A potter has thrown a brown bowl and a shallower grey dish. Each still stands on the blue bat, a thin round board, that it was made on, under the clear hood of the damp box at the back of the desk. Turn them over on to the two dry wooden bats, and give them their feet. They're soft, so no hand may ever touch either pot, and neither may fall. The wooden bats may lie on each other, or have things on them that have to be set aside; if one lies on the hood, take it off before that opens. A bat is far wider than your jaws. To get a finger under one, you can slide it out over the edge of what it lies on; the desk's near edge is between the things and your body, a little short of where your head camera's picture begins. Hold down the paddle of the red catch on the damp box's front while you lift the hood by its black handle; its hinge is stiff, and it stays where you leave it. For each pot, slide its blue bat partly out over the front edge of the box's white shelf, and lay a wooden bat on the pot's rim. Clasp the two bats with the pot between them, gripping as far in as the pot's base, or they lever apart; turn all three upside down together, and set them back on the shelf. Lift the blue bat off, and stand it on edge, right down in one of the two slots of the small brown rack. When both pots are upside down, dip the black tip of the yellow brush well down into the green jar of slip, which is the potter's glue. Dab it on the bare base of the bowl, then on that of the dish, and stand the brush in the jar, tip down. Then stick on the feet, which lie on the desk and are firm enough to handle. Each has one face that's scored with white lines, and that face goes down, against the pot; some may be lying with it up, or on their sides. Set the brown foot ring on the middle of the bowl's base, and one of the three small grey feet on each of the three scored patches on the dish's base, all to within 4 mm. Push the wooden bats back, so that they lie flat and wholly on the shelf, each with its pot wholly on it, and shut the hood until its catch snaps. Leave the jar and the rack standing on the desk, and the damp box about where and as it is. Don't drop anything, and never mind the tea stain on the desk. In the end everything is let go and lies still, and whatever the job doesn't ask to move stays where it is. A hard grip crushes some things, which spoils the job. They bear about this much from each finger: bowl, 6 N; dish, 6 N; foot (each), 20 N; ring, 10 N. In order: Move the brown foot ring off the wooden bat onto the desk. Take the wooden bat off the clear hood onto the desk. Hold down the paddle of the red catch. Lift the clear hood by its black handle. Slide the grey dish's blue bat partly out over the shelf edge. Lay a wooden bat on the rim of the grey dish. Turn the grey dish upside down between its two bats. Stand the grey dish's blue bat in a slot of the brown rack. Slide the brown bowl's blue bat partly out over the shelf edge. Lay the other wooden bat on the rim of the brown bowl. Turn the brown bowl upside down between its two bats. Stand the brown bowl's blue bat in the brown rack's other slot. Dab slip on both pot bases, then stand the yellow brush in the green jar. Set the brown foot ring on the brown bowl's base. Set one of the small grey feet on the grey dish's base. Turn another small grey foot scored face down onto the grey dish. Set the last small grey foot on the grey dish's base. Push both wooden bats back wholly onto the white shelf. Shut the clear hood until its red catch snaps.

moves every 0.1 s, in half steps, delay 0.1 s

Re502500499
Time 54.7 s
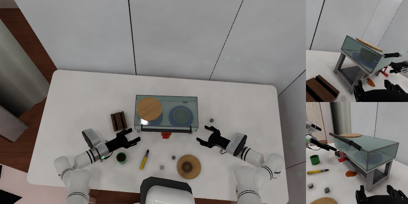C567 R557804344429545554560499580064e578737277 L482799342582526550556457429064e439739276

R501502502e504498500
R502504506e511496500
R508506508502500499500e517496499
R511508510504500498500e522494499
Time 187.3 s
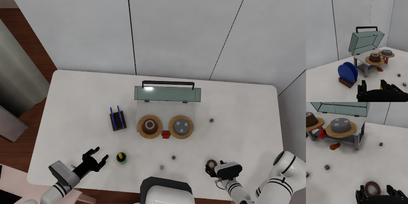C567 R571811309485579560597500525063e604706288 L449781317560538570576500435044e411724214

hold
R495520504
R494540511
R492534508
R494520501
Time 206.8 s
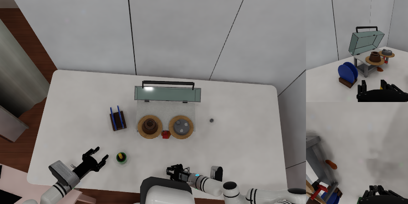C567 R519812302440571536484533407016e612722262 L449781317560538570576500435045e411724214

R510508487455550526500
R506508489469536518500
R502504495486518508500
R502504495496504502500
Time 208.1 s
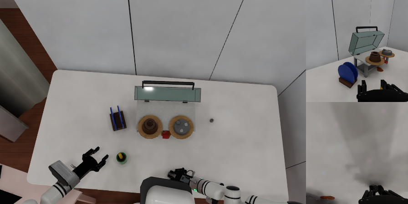C567 R520819300440571535450500414016e610726253 L449781317560538570576500435045e411724214

R500500500500500500509
R500500500500500500505
hold
hold
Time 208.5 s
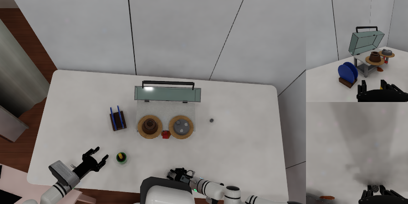C567 R520819300440571535450500414025e610726253 L449781317560538570576500435045e411724214

hold
R506488498
R509476496
R515474494
R518476492
R513484494491502484500
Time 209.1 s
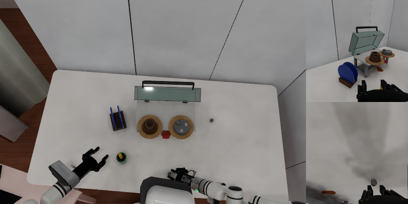C567 R521814299439571536450500413025e612723255 L449781317560538570576500435045e411724214

R508494499483502470500
R495490513477498457507
R490492513473496448507
R475488513473494448505
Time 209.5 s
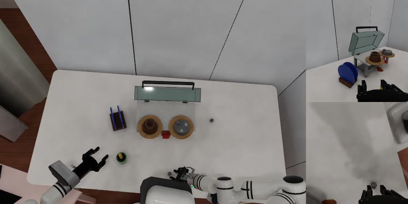C567 R524813298456586527447499415028e609719271 L449781317560538570576500435045e411724214

R473494507470494450500
R474498505471494452500
R475500502472496451500e329462558
R479502496478498464500e365478525
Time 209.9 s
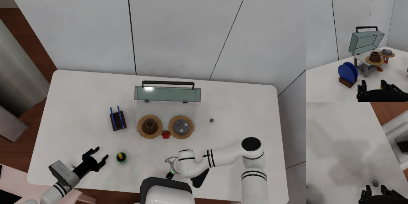C567 R521813302496600503449501414032e576711301 L449781317560538570576500435045e411724214

R480502493483498477500
R495502493493498488500
R495500493
R500500496
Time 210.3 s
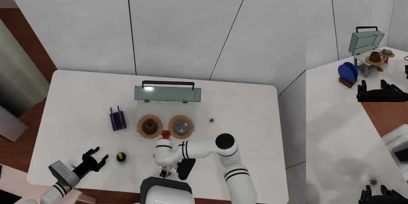C567 R518813301510599494450500414032e558708303 L449781317560538570576500435045e411724214

hold
hold
R504520498
R505542496499498498500
R501534493
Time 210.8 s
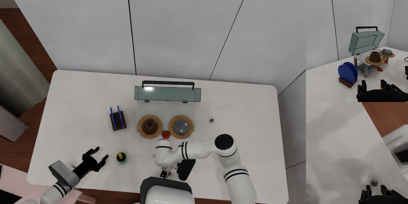C567 R519816301511599495450501413032e558709303 L449781317560538570576500435045e411724214

R497520493
R499508498
hold
R500500500500500500494
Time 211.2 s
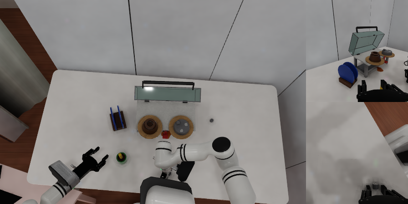C567 R519820301511599494451500413032e557712301 L449781317560538570576500435045e411724214

R500500500500500500494
R500500500500500500487
R500500500500500500487
R500500500500500500488
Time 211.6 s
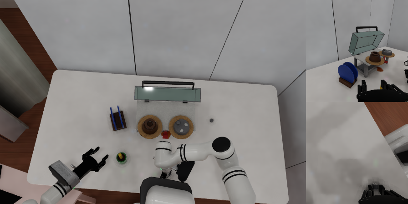C567 R519820301511599494451500413020e557712301 L449781317560538570576500435045e411724214

R500500500500500500494
hold
hold
R500488500
R500474500500500500506
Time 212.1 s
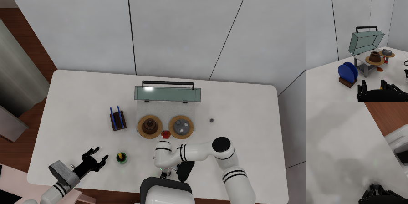C567 R519820301511599494451500413015e557712301 L449781317560538570576500435045e411724214

R502468504
R504468505
R501468513517500508500
R497470523535502515500
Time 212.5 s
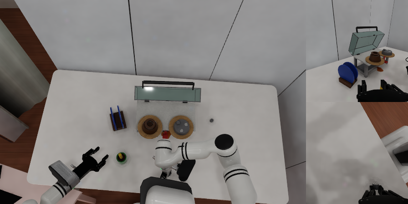C567 R518814300511599494451500413015e558709303 L449781317560538570576500435045e411724214

R494460551546502526500
R487446575554502534500e563476505
R496432593554508540500e585484496
R496422597550508546500
